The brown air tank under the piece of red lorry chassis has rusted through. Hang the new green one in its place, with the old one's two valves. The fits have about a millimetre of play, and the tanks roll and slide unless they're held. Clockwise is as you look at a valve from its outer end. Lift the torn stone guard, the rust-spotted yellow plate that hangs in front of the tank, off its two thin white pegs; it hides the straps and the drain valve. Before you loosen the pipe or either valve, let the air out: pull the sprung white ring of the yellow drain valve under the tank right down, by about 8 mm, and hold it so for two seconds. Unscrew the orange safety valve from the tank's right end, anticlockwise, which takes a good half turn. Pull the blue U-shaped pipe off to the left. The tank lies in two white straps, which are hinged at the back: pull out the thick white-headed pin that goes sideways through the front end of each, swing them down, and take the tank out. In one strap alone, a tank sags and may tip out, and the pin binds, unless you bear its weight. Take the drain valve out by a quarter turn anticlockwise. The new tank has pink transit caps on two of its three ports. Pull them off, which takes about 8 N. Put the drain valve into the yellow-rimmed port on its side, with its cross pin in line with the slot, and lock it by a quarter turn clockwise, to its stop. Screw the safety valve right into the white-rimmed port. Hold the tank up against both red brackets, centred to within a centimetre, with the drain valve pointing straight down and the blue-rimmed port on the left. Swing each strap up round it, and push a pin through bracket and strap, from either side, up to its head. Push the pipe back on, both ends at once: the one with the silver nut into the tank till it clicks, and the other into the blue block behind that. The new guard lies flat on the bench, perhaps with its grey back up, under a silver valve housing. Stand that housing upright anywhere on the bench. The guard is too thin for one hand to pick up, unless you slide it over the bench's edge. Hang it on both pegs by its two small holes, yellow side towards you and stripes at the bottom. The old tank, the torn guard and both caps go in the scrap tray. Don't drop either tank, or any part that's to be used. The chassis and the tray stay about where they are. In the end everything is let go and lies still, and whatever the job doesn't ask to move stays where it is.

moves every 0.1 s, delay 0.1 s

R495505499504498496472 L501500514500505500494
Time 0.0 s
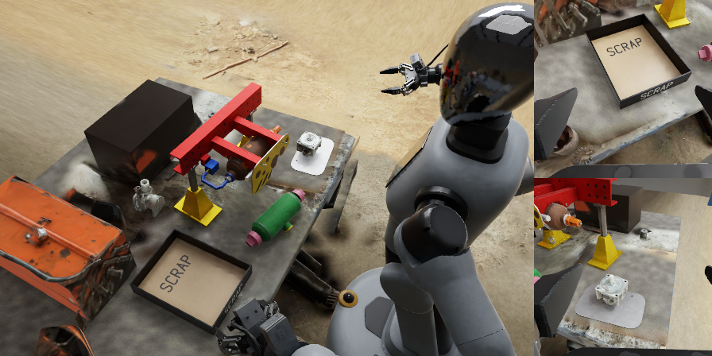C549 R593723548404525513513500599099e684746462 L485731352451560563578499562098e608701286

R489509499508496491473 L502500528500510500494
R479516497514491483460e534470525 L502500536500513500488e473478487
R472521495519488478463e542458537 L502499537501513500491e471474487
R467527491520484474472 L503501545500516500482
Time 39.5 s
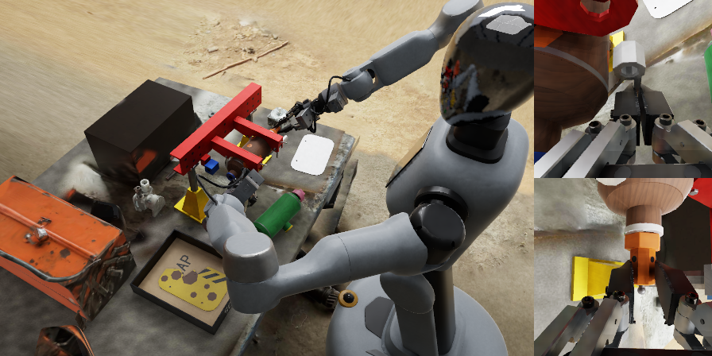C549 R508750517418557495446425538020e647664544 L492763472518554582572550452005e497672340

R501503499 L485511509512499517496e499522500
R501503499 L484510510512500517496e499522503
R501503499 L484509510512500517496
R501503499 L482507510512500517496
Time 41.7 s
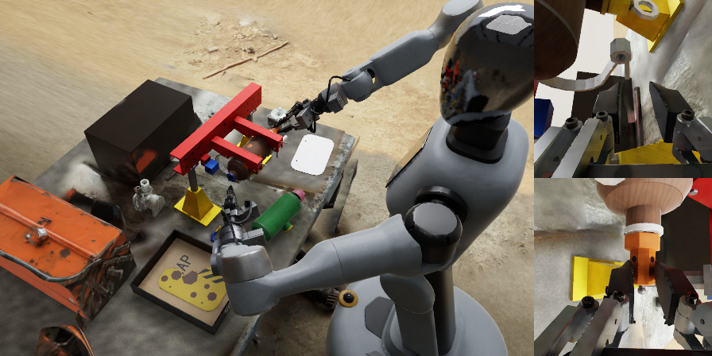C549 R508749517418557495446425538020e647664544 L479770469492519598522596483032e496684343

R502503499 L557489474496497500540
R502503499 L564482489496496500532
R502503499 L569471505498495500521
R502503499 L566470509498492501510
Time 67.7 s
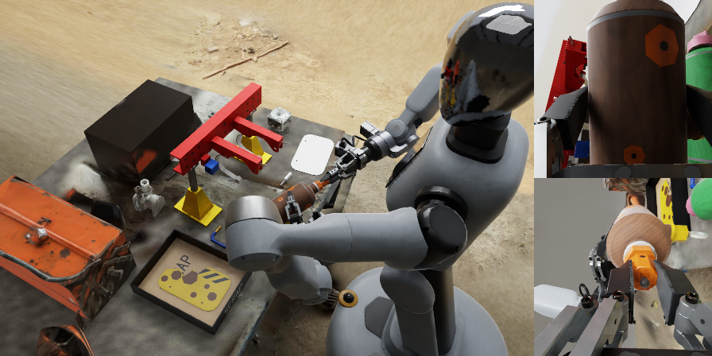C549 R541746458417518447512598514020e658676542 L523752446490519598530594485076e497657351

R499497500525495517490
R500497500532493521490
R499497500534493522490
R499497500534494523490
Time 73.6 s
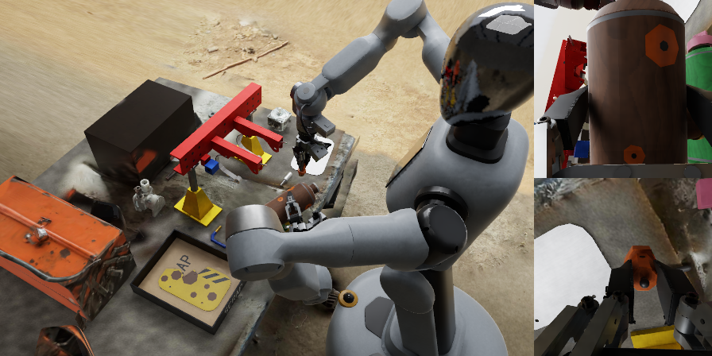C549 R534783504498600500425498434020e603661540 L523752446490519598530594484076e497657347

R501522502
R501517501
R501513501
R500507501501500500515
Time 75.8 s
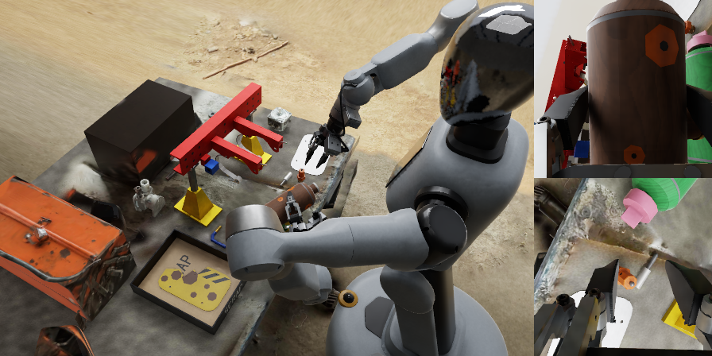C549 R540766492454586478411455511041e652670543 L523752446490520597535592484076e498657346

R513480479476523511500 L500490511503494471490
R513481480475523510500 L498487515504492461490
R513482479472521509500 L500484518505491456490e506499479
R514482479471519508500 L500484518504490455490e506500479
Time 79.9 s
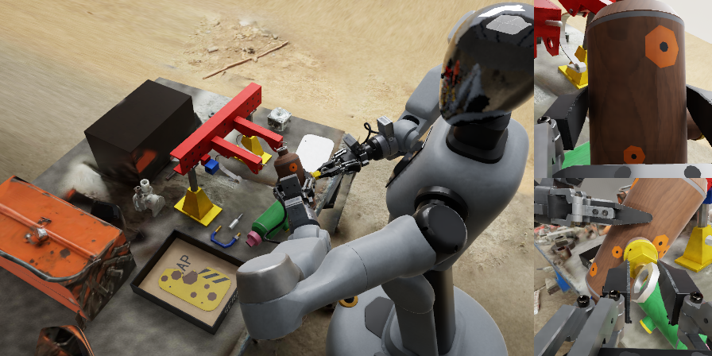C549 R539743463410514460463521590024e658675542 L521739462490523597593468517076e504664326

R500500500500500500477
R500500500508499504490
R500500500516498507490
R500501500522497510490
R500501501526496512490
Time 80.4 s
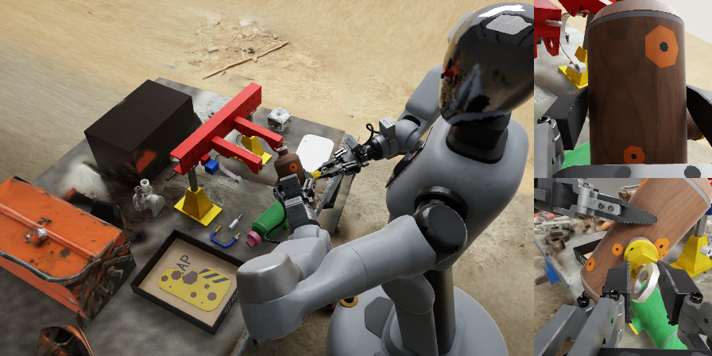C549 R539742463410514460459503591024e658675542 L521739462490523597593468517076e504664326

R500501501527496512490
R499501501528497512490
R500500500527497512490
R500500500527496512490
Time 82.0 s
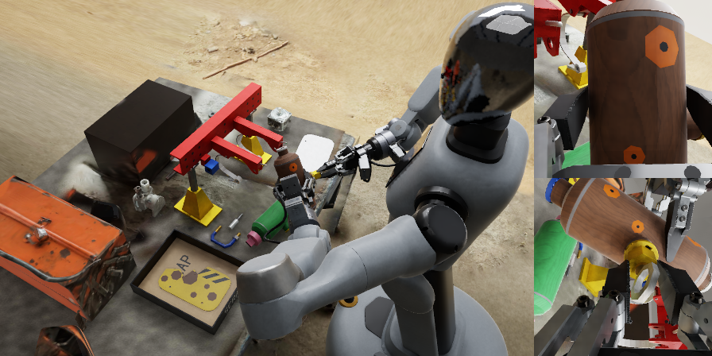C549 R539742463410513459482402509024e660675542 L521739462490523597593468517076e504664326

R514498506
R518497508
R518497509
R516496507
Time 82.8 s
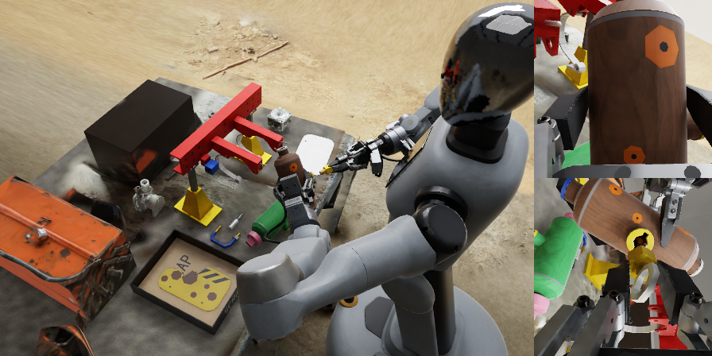C549 R548741467409513460481402511024e681676532 L522739462491523597593468517076e504664326

R500498498
R500499498
R500499498
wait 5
R508500505501500498490
R517500510502499497490
R509510518509498489490 L496501491497498499490e513510475
R499523522516495481490 L491501481495497499490e523510460
R492524525520492478490 L484500464492494497490
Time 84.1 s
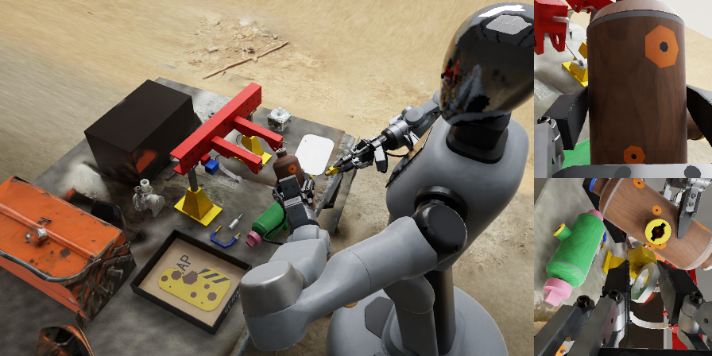C549 R552747471414529458467405502024e690677525 L520740459489527596593468520076e508666319

R491526526522491476490 L480501453488492497490
R490527526523491476490 L472504448485489496490
R489527526523491476490 L470505451485489496490
R490529527522491475490 L460513464486489496490
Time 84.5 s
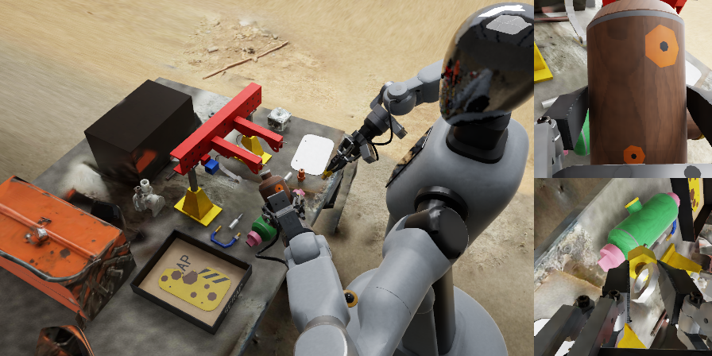C549 R551761481437569464437428470024e678676532 L510743440479546586588470537076e528670296

R490530528522491475490 L451520475486489496490
R490531529522491475490 L445528478484489497490
R490531528522492475490 L442530479484489497490e465467528
R490528526519493478490 L443529479483489497490e466472531
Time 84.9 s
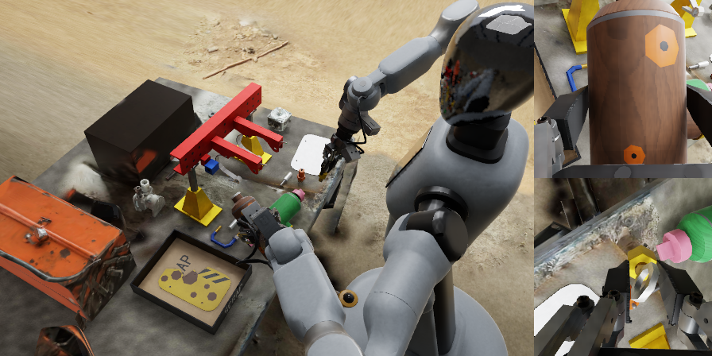C549 R549774491473595484423468444024e643669545 L491752429470564571579475556076e530669295

R491526523517494480490 L442528477483489497490
R495525517511497487490 L441522474483489498490
R497523510506499494490 L440518469482488498490
R502523506502500497490 L438514468483488498490
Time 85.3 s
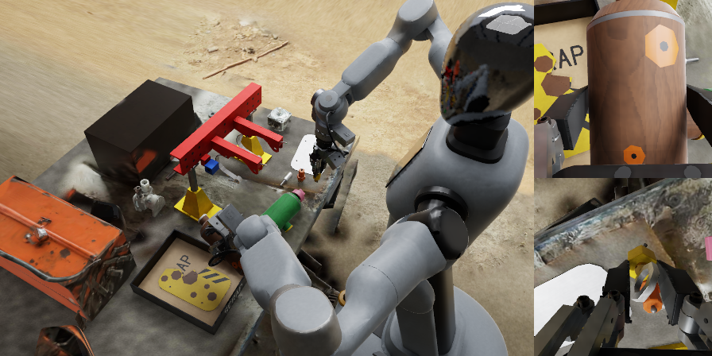C549 R546784498495600502424498435024e613665543 L469763420465581548567487573076e517659309

R501522502 L438513469483489498490
R501517502 L440514469483489498490
R501513502 L443513470484489498490
R500506502500500500517 L462521479490493499490
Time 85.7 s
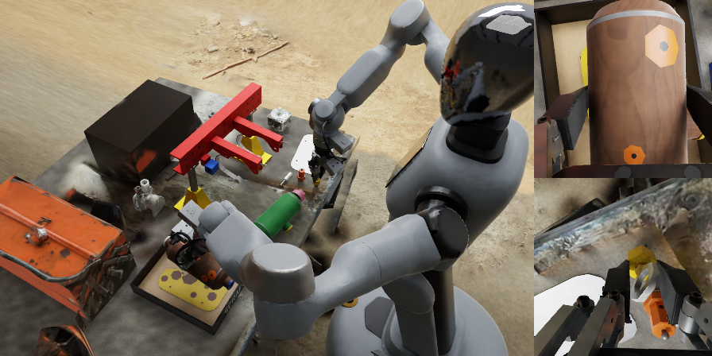C549 R546792499497600503424500435024e609668543 L447769408463590522556503583076e508653323

R501503501500500500517 L478528488495496500490
R501502501501500500515 L495536494
R501501501501500499505 L498537497
L498529497
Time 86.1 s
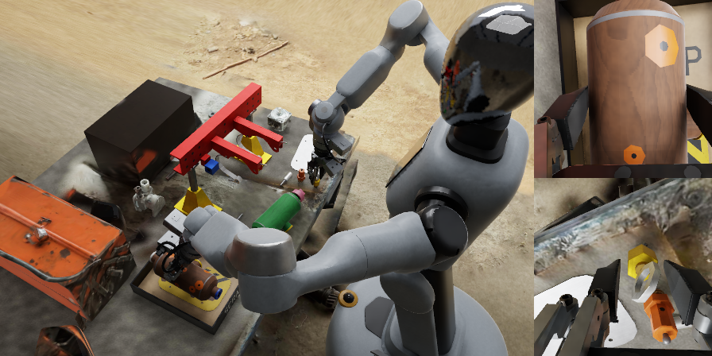C549 R546793499496600503424500435039e609669543 L439780404463592514552508585076e503655333

L499521498
L498512499
L499509499
L499505499500500500517
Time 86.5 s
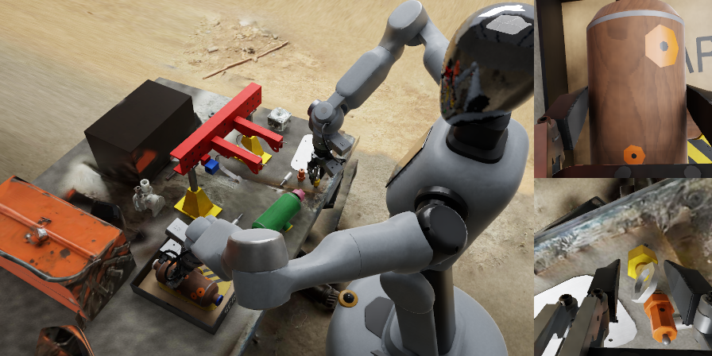C549 R546793499497600504424500435039e608668543 L439788404463592514551508585076e500659336

L499502499500500500517
L499500499500500500515
L501502497499500500506
L501502497
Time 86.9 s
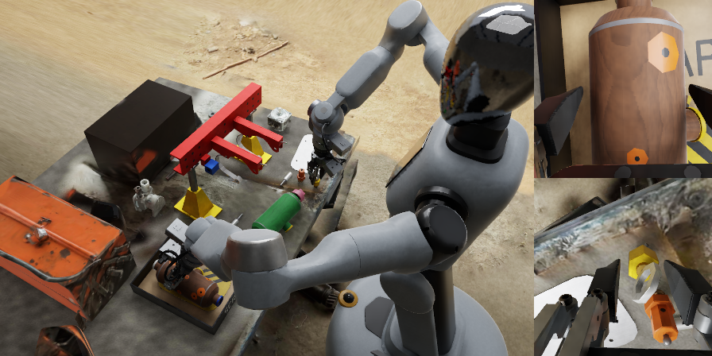C549 R546793499497600504424500435039e608668543 L439788405462591514552508585090e500660336

L502502497
L502503497
L502503497
R500492500 L506493495
R500483500 L510483494
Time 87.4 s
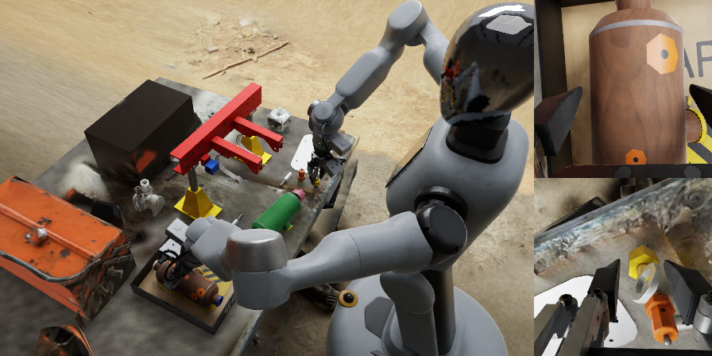C549 R546792499498600504424501435039e609668543 L439788405462591514551508585091e501659335

R498472500499501501500 L516470492
R497467499 L521464491499501498500
R491470494497510504540 L532473503497516495472
R486475487495518506540 L540485514495530493472
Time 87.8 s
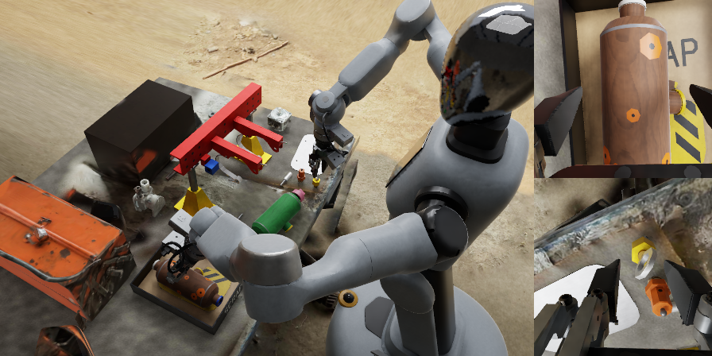C549 R547783499498600502421499438044e612665543 L444775404463592515556509583088e505653329

R481486480491528507540 L545499521494539491480
R476494474487536508530 L544506525495544491494e496477529
R476499473485539507518 L543509525497545492500e494477536
R477500474484539506509 L540508521499545494500
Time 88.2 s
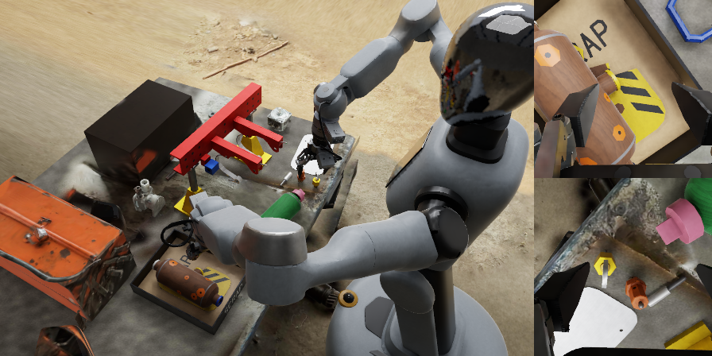C549 R539778490487599491403485479092e616667544 L463773416486595526593504536065e506647333

R476499473482538504500e512529503 L540509522503545495500
R477500473480537503500 L541510524506545495500
R477499476481534502500 L538511522508542496500
R480500478482532500500e505520499 L535510522510540497500
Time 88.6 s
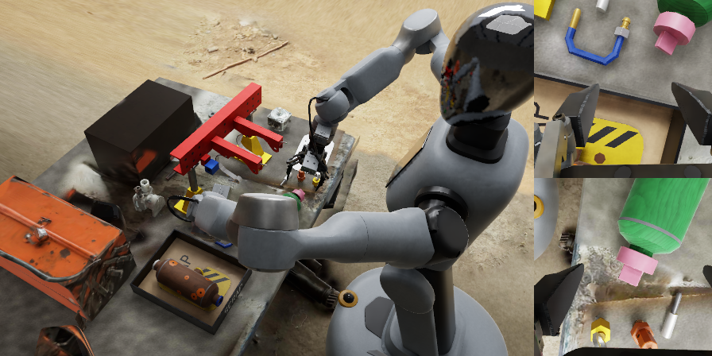C549 R529778478473593476409483537097e620678545 L480775427513593534595498469064e503645344

R484499484486523500500e500508499 L526507516508529498500
R490501492492515499500 L516506510505518499500e493515507
R496501497496507499500 L506504504502508499500e496511500
L501503500
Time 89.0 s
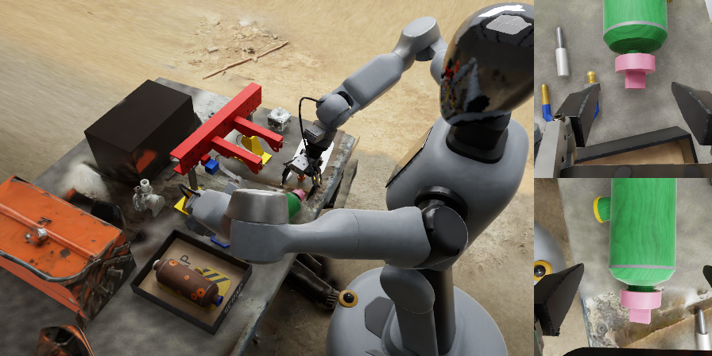C549 R524778472465588469424493564097e621683545 L490777434529589536576502435064e500649349

R498499501 L498503498
R498499501 L500503498
R498499501 L500503497
L500502497
L499502497
L499503498
L500503498
L500503497
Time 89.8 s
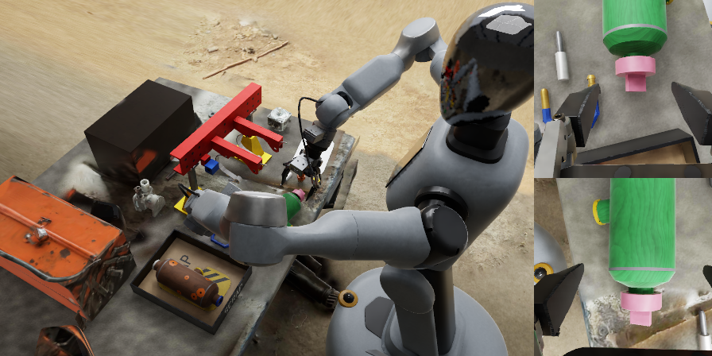C549 R523778472465588468424493565097e621684545 L490777434529589536576502435064e499650349

L500502497
L500502498
L500503498
R497506498 L503511501
R494513496501500501500 L506519504
R493519494 L509526505
R493522493501500501500e478494497 L509528506
R492523493e474490496 L509526505
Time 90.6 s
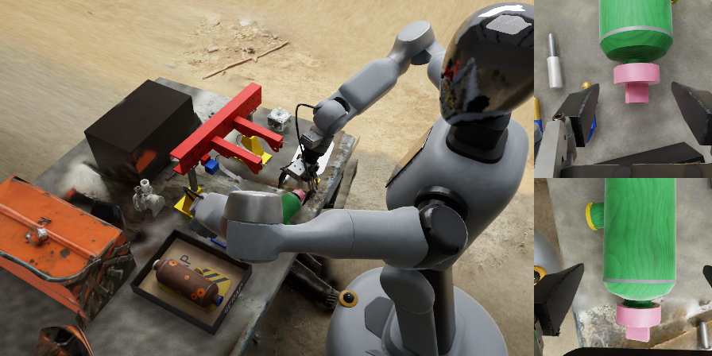C549 R520782470463588469425491565097e617686544 L493784437529588537576502435064e497654353

R493523495 L507523504
R494521497501500500500 L503514501
R495518496 L500507498
R498511498501500500460e486492497 L498503498499498500460
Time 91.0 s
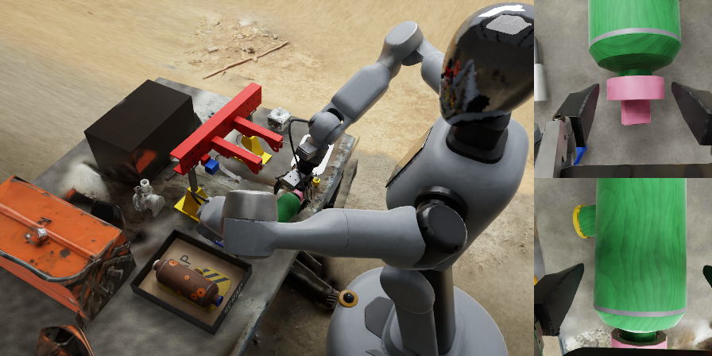C549 R517790468462588470424490565097e609685542 L496790439530588536576501435064e496658356

R500504499501500500460e490489498 L499503498499498500460
R501501502501500500460 L499503498499499500460
R501500500500500500460 L500503497499499500460
R501500500500500500460 L500503497499499500460
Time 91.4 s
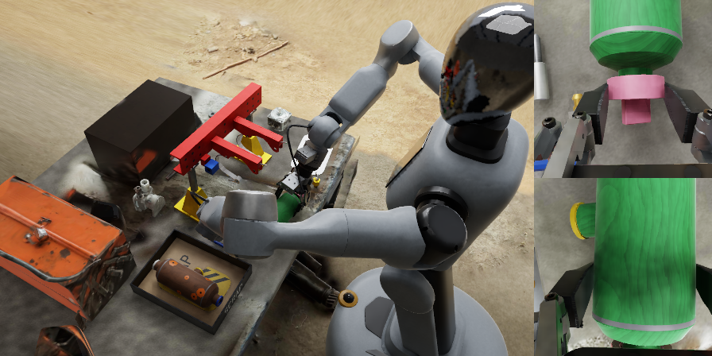C549 R516792467462588471425489565076e606684542 L495790439529588537576502435046e496658356

R501500500500500500460 L500503497499500500460
R503500502 L497503494
R504500504 L494503491
R502500502e492484499 L492503488e500504490
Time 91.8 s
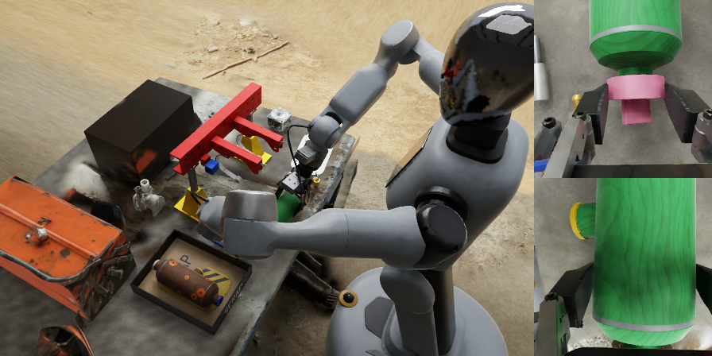C549 R517792467462588471424489565076e606683542 L495790439530588537576502435046e496658356

R499501500e485480497 L488504485e500504489
L487504485
L490503487
Re491486497 L489503484
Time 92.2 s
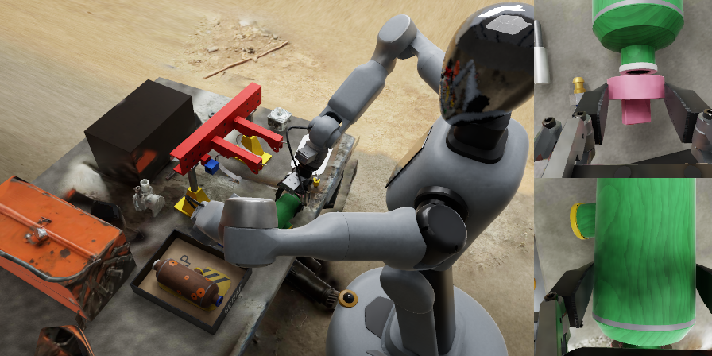C549 R517792467462588471424489564076e603678541 L492790435529588537576502435046e496659353

Re489483496 L487503483
L491503488
L496503493
L499502496
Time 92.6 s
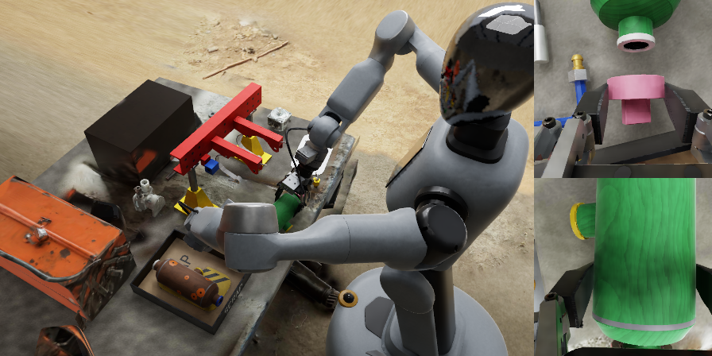C549 R516792467462588471424489564076e600674540 L489790431529588536576502435046e496659351

L499502496
L499503496
L500502497
L500501498
L500501498
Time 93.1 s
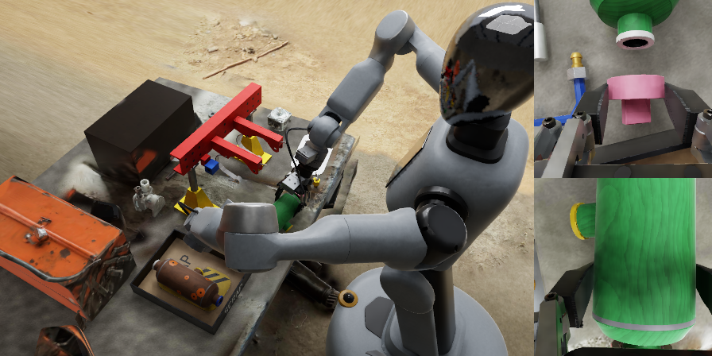C549 R517792467462588471424489564076e600674540 L488790431529589536576501435046e496658350

L500501499
L500502499
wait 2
L500492499
L500483499
R500491500 L492470500500498500490
R500482500e497478498 L486465499499497501490
R499469499504500496490e488464493 L464476497497494503490
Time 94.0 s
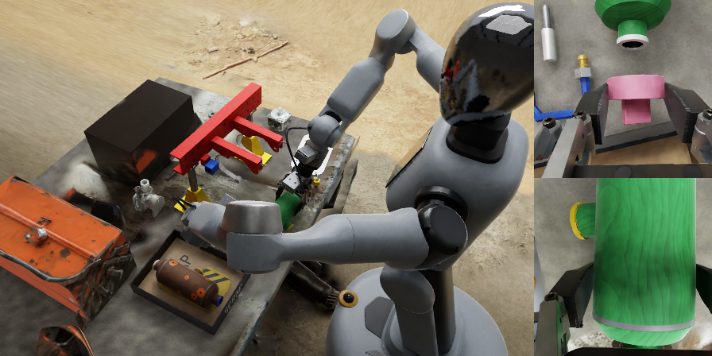C549 R518792468463589472425490565076e600672540 L487782430529589536577501436046e498655349

R495460495508498494490 L449490495495492504490
R493458491510490496490 L437498493494491505490
R493461490509482497490e474446474 L436499493494491505490e494512513
R494470491508474499490e474444469 L439499494494491505490e494514513
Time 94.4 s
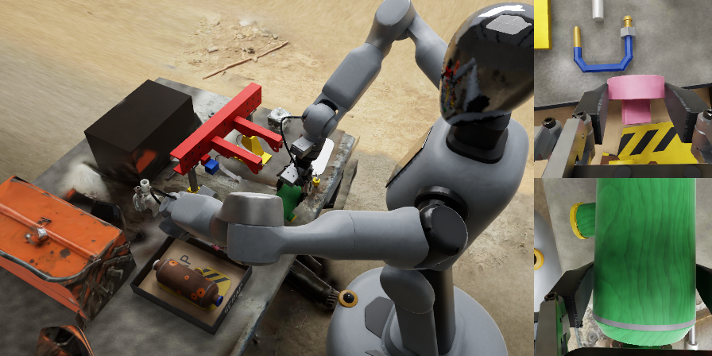C549 R519780468474595480419490558076e594658535 L468778428521593531583500445046e498653351

R493478496507468501490 L443499496495491504490
R496484498506466501490 L461508498497494503490
R496484495506466501490 L475517498499496502490
R495481492508467503490 L491524499
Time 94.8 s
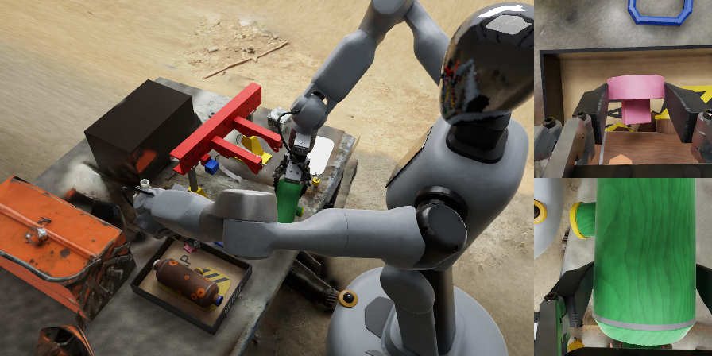C549 R518772466484597480402487515076e586641524 L449780426514595527588501453046e495659357

R496480490509467504490 L496526501
R498480486511467506490 L499523502
R500481484512468508490 L500520501
R503481482512468510490e503484490 L499510502500500501519
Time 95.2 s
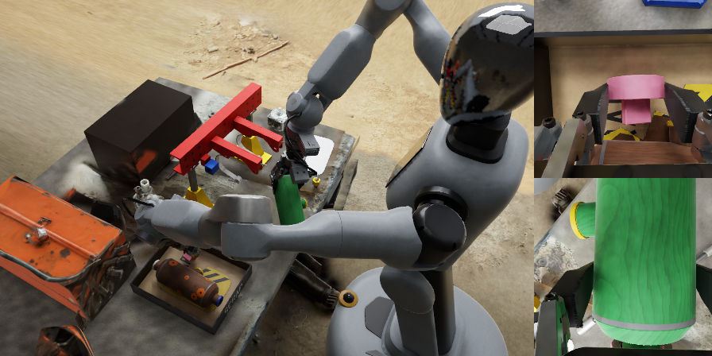C549 R517766464484598488407481467076e582632515 L448790425513595527589501454046e494665360

R504481481511469512490e507488496 L499503502500500500519
R505481479510470514490 L500500502500500500516
R506481479510470516490 L500500501500500500506
R509483481509471518490e514489502
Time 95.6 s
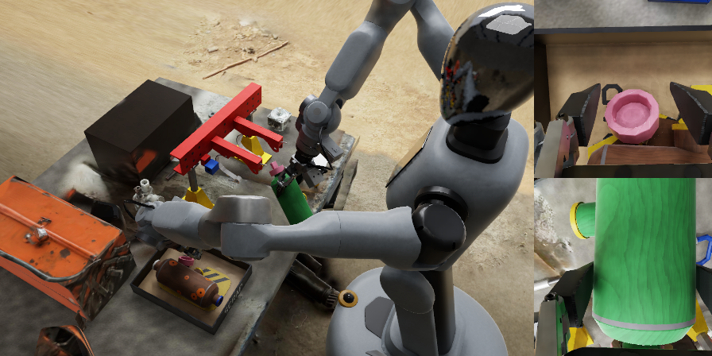C549 R517759459469595496435475428076e584625512 L448791425513595527589501454062e494666360

R511485483508472519490e516495510
R512487483504474521490 L499490498
R512488484503474522490 L497481495
R513491490502476522490 L497466493
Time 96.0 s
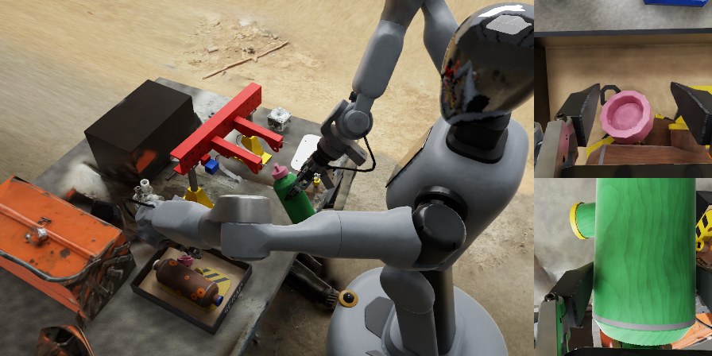C549 R518752453444582488477470407076e589622514 L448789425513595527589501453063e494665359

R513492491500476523490 L501458492501500499500
R512495495497477523490e514525530 L520455503503501496500e508478475
R512498498496478523490e516538540 L536458512505502493500e509481475
R508500502493480523490 L549461521506503492500
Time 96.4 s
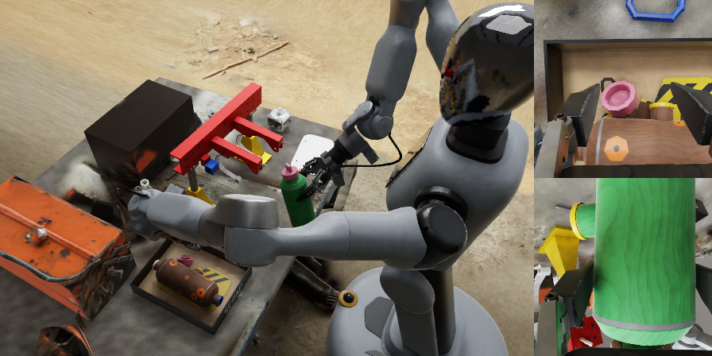C549 R522748448427558463523469408076e595627521 L451773424517594529589499454063e497656352

R504501504491481523490 L551461522506503492500
R501503507493486517490e538558544 L553462522506503491500
R497501509494491512490 L552462522506503491500
R495495501497495508490 L552462521506503491500
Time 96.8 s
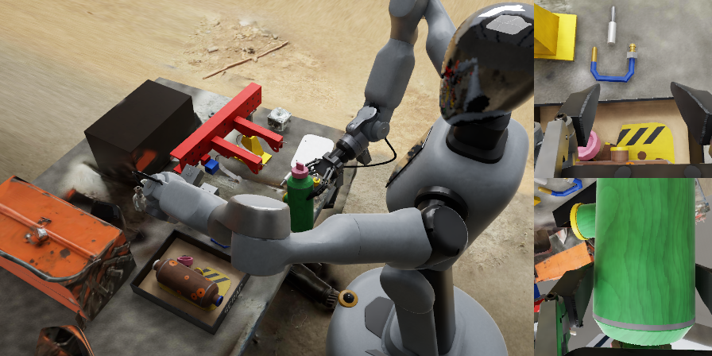C549 R525749449427532439553470421076e605647537 L471757432529589536586492450063e501649344

R495495500499499504490e521519512 L551461521506503491500
R497494497e525518512 L551461520506503492500
R496492497 L551461520506503492500e506498484
R496493496 L552462520506503491500e505500486
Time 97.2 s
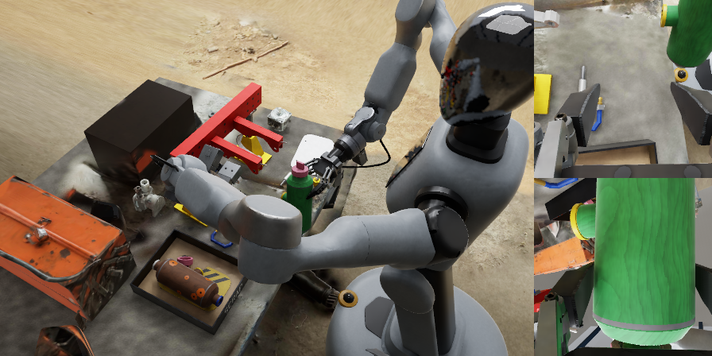C549 R524749450428529437556472422076e612655541 L491742440540581542584486447063e504645339

R498494497e518514507 L552462521506503491500
R499495497e524518509 L546466518505503493500
R497493497 L539470515504503494500
R497492496 L532476512504502495500
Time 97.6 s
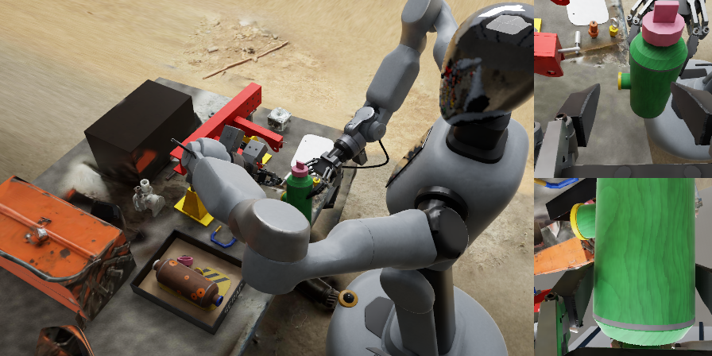C549 R524749450428529437556472422076e618659544 L510727448551572547580481443063e506644335

R498494496e516514504 L528478511504502496500
R498494497e516514504 L516487506502501497500
R497492497 L506495502
R497492496
